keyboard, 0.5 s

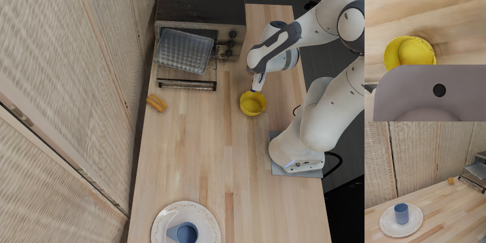R 318 1016 700, -9 98 -19, 26 21 94, 50. Camera 1127, 0 89 45, 100 0 0

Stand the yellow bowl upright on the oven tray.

> d1 f14 w2 x1
